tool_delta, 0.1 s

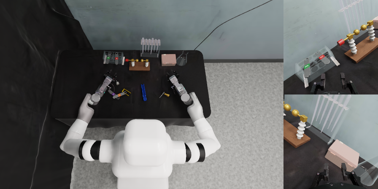R 232 1151 576, -36 22 91, 81 -41 42, 29. L -205 1146 567, 39 20 90, 83 34 -44, 36. Camera 1245, 1 94 33, 100 -1 0

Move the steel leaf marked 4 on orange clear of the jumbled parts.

R502490490512491487490 L498521478484492502499
